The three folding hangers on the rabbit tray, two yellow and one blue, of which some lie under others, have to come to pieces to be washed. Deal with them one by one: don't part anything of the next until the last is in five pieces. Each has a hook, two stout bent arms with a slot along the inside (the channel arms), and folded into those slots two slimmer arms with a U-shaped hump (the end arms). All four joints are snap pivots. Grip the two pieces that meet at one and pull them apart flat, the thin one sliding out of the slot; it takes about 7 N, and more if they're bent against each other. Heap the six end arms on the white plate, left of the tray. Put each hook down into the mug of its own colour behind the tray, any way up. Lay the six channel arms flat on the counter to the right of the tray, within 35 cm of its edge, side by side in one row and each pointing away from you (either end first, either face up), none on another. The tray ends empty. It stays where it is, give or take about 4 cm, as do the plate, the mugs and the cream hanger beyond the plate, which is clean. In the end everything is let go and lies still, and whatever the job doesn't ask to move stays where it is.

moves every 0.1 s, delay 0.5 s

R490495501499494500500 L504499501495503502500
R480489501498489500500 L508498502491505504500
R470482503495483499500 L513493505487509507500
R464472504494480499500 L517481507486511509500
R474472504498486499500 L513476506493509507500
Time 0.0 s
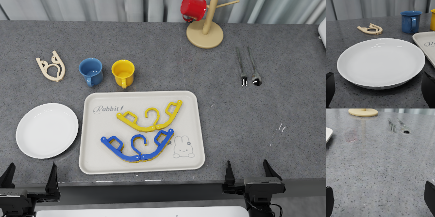C562 R572675299502527596600492500100 L423670292496517598599512501100

R474475504497486499500 L515476507493510508500
R470479504494484498500 L518477508491512509500
R463482503491481497460 L522475510490515511460
R462485502491480496460 L523476511490517511460
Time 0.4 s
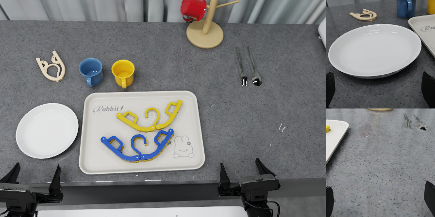C562 R565675299489534594599492514100 L425673293501531595599515494100

R461490500491481496460 L523478510490518511460
R461493499491481495462 L524480510491519510460
R460494499492481495475 L526481509491521508468
R460494500492481495491 L527482509492522507485
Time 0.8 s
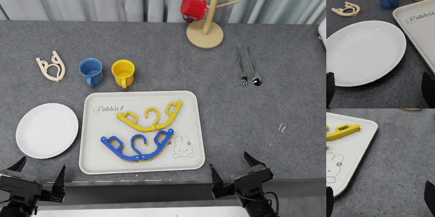C562 R556671299473542587594491534093 L430670294509544589595522480093

R457492502494481495500 L530482508494523506500
R455489504495481496500 L531483507494523504500
R465487504498486499500 L524485505496517502500
R464484506499487500500 L525484504497517500500
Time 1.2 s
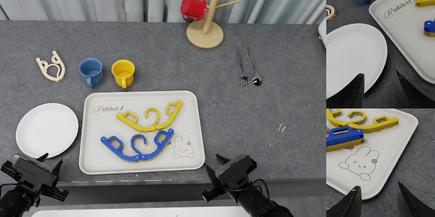C562 R543671298456555571582492557034 L437667297517558580586531459030

R460484507499486500500 L527484504497518499500
R464483506500488501500 L525484503497517499500
R462483506501488502500 L526483503498518498500
R458483506501487503500 L529482503498520497500
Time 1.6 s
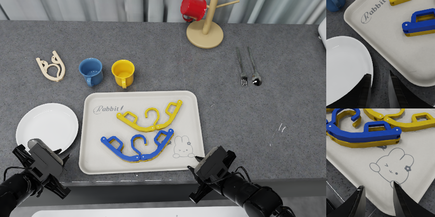C562 R531673297447565554567493574029 L443666299527567569571534438021

R464482506501489503500 L527482502498518496500
R462482504501489503500 L528481502499519495500
R458482502501488504500 L530480502499521494500
R464482501501490504500 L528480500499518494500
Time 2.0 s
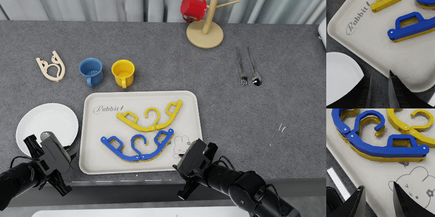C562 R520673298443570543555494583029 L448665301535571561558535426021

R466483501501490504500 L528479499500518493500
R467485501500491504500 L527480498499517492500
R468485500500491504500 L527479497500517492500
R478483499501494504500 L523480495500513492500
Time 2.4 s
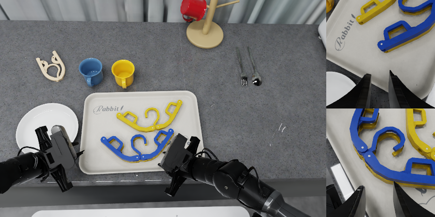C562 R509673299438571534544495590029 L453664303544573552544534417021

R482484499500495504500 L521480494500512491500
R483485499500496504500 L521479493500511491500
R482486499500496504500 L522479493500511491500
R484485498500497504500 L521479493499511491500
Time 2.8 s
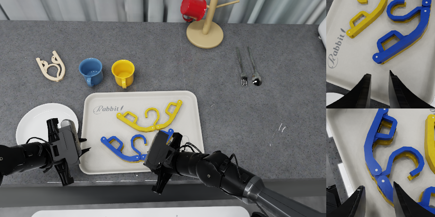C562 R499674300436572527534496594029 L457663306551574544530533410021

R488482498500498504500 L520479492499509491500
R489482499500498504500 L520479491499509491500
R489483499500498504500 L520479491499509491500
R488485498499497503500 L520479492499510491500
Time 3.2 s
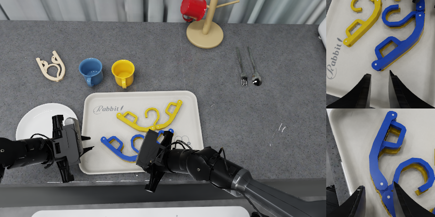C562 R494676300435573523530496595029 L459663307555573541523534409021

R488485498499497503500 L520478492499510490500
R490482498500498504500 L519478491499509491500
R493481496500498505500 L518478490499507491500
R494479496500498505500 L517479490499506491500
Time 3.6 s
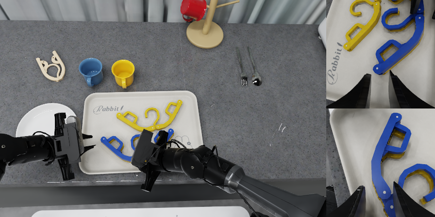C562 R491677300435573521528497596029 L460663308557573539520534408021

R494479496500498505500 L516479490499506491500
R495479496500498504500 L516479490499506491500
R495479496500498504500 L517479489499506491500
R496482496500499504500 L514483490499505493500
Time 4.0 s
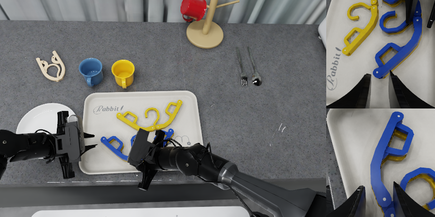C562 R490679301436574520528498596029 L461663308559572537517534407021

R498487497500499503500 L510488491499504495500
R499493498 L506493493499503497500
R499496499 L503496495
L502498497
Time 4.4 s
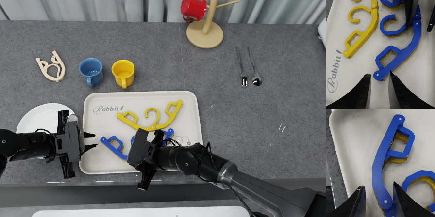C562 R489677301435574519527498596029 L462661308561571537517534407021

hold
hold
hold
hold
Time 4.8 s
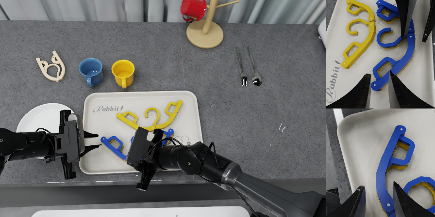C562 R488674300433572519526499597029 L465658306565568534515532407021

R497505502
R493509503499500499500
R491512504
R491513506499500498500
R492511505
R493510504
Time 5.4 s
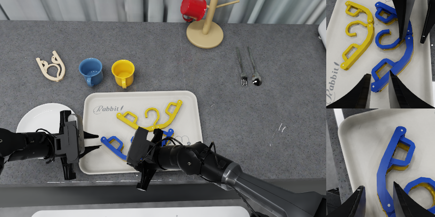C562 R488673300433572519526499597029 L465657306566568534515532406021

R493509504499500499500
R495508504
R495508503
R495508503
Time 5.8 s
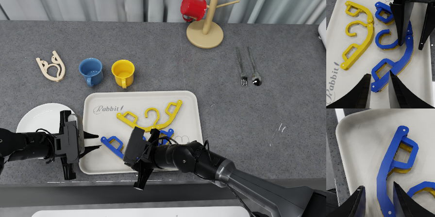C562 R486676301434573517525500597029 L465657306566568534515532406021

R495507503
R497505502
R498503501
R499502501
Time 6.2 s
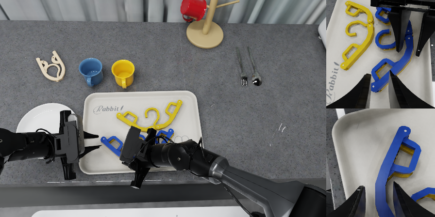C562 R484678301434573516525501597029 L465657306566568534515532406021

R499503501
R500503501
R500502501
hold
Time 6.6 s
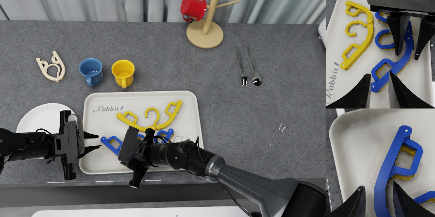C562 R483680302434573516525501597029 L465657306566568534515532406021

hold
hold
R500500500500499500471
R500500500500499500471
R500501500500500499486
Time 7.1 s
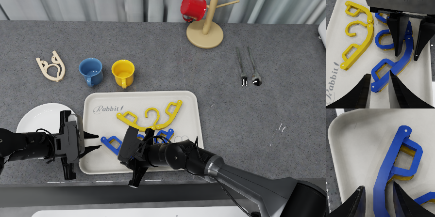C562 R482680302434573516525501597029 L465657306566568534515532406021

R500501499499500499488
R500500500499500500488
R501500500500500500488
R501490499500499499490
R501479498500498499490
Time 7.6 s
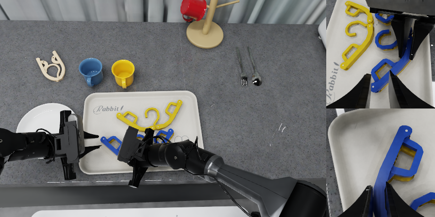C562 R482680302434573516524500597013 L465657306566568534515532406021

R507477497502491499490
R512478496504485499490
R516484496506480499490 L502500500500501500500
R516487496506478500490 L505501500499502500500
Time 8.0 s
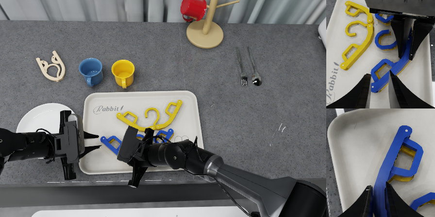C562 R482680302434574516524501597013 L465657306566568534515532406021

R516489495505478500490 L513502500498504499500
R515489493505478500490 L519505501496506499500
R514490492504480500490 L521508501494506499500
R512491492503482501490 L519509502494506500500
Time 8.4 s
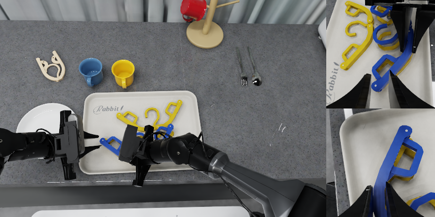C562 R484675301435575510513499599013 L465657306566568533515532406021

R509492493501486501490 L515508502496504500500
R506493493500489501490 L511507501496503500500
R505494493499492501490 L509507501497503500500
R505496492498493501490 L508506501497503500500
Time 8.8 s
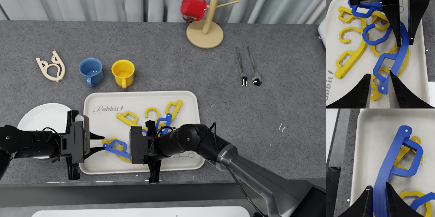C562 R490673301435576499488492599013 L470658305568568528510529405021

R503497493498495501490 L505504500498502500500
R503496493498495501490 L505504500498502500500
R503496494497495501490 L505505500498502501500
R504496494497494501490 L506506500497502501500
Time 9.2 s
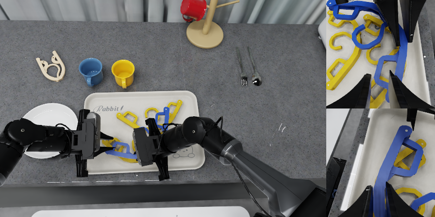C562 R493671300436577493474487596013 L475661306569569522505525403021

R503498493497495501490 L504504500
R502499493497497501490 L502503499
R501500494496499501490
R501500494496499500490
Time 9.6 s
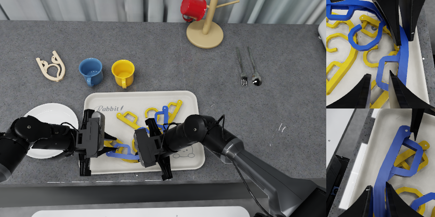C562 R494671300437577491468485594013 L476662306569570518503523403021

R501500494496499500490
R501500494496499501490
R500500495496500501490
R499500496497500501490
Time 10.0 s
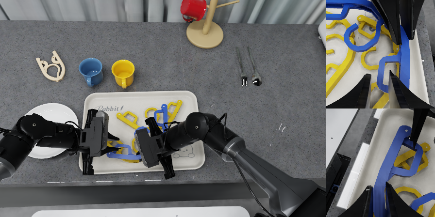C562 R494670300437577489465484592013 L478663306569570516502521402021

R499500497
R500501498
hold
hold
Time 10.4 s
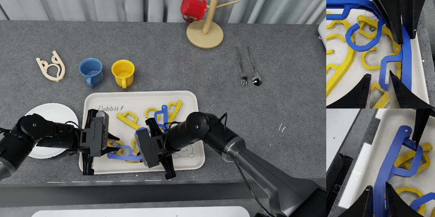C562 R495670299437577488464485592013 L478663306569570516502521402021

hold
hold
hold
hold
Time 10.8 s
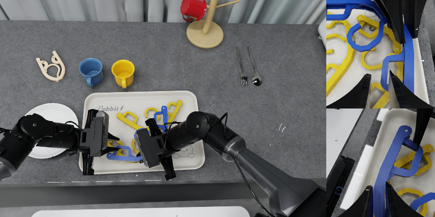C562 R495670299437576487464487592012 L478663306569571516502521402021

hold
L505505499498502499500
L510509499496503498500
L512511499495504498500
L513509499496503498500
L512507500497503499500
L511506500498503500500
L507502501
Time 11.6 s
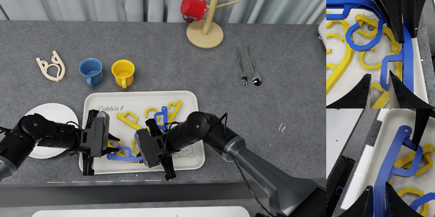C562 R495670299437576486464487592012 L478665306569571514501519402021

L504500501
L502498502
L501498502
L501498502501500499478
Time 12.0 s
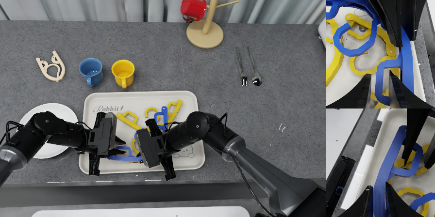C562 R495670299437576486464487592012 L482669306570571507497513401021

L500498501501500499478
L500498501501500499492
L500499501500500499493
L500499501500500499493
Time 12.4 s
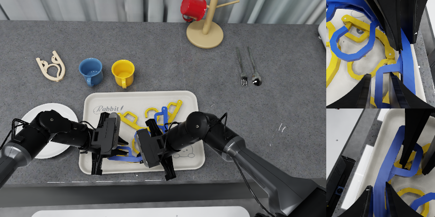C562 R495670299437576486464487592012 L483670306569572505495512401021

L500499501500499499493
R502502495499498499490 L498500504501499500493
R505505490498496497490 L495501508503498501493
R508507486497494496490 L493502511504498502493
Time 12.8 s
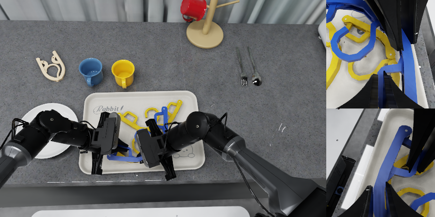C562 R495670299437576486464487592012 L483669306570572506495513401007

R511510481495493495490 L491502514506497503493
R513512477494491494490 L488503518507496504494
R516514473493489493490 L486503521509496504493
R516514474494489493490 L477502522508491504493
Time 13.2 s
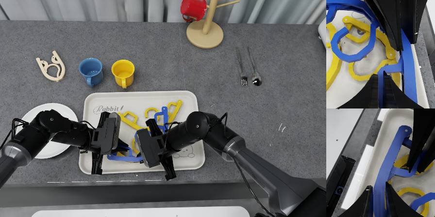C562 R495670299437576486464487592012 L483669306570571506495513401007

R514513476494490493490 L468502522507486503493
R511509484498492495490 L461502517503481501493
R505503492502494498490 L459502508501480499493
R505501493507491499490 L457500508500478498493
R506499493512488499490 L457500509501477498493
R506498494515486500490 L457500509500477498493
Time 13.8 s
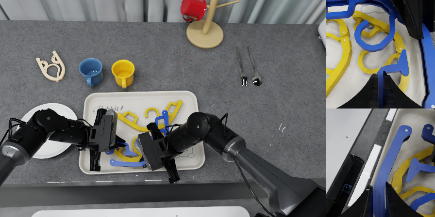C562 R498672295441578479459493591012 L480670311568572514500518402007

R506498495516486500490 L457501508500476498493
R505499497514488500490 L457501508500476497493
R505500497513489500490 L457502508500476497493
R504501498511491500490 L457502509500476497493
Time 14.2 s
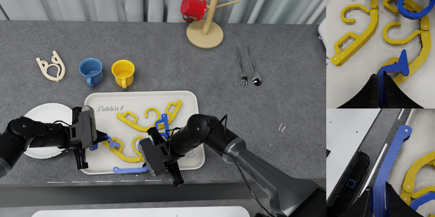C562 R499673292444579477452491587012 L466670314564571530523520405007

R504501499509493500490 L456502509500476497493
R503502500507495499490 L455503509500476497493
R502502501505497499490 L455503508500476497493
R501502501503498499490 L454503508500477497493
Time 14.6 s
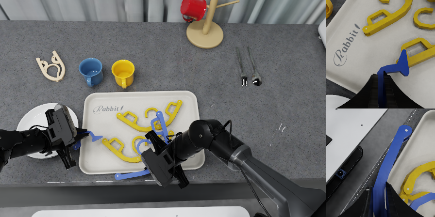C562 R501672291445582481441478577012 L452669317556568547548520414007

R501503501502498499490 L454503508499477497493
R501503501 L467503505499484498493
R501503501 L472510505496487497493
R501502501 L474516505494488496494
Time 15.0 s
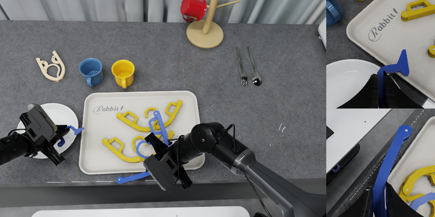C562 R502671290446582484435472571012 L438669320544566561570518431007

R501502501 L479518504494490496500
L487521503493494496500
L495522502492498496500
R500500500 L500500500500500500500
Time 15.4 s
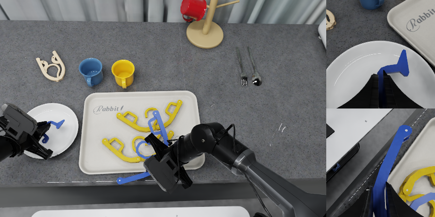C562 R502671290446583484434471570012 L425668322531564571584516448003

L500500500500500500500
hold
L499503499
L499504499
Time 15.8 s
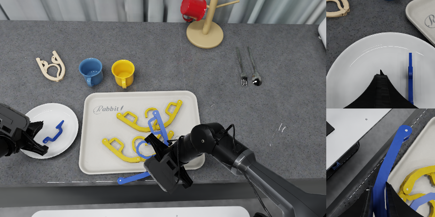C562 R502671290447583484434471569012 L420672324527566570589510456000

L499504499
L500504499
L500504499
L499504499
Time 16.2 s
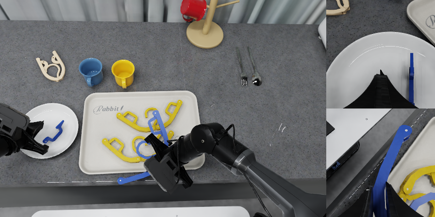C562 R502671290447583484434471569012 L420672324527566570590509457000

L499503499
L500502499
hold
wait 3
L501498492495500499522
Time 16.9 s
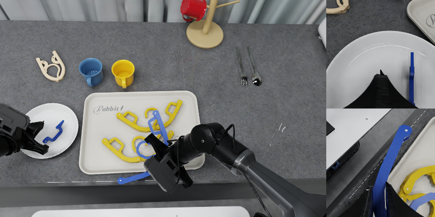C562 R502671290447583484434471569012 L420673324528566570590508457000

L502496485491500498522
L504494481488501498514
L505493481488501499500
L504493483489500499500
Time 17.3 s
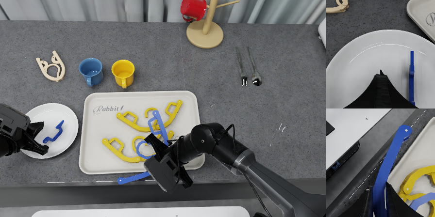C562 R502671290447583484434471569012 L420673324528566570590509456000

L502495488493500500500
L502495491495500500500
L501495493495500501500
L501494493495499501500
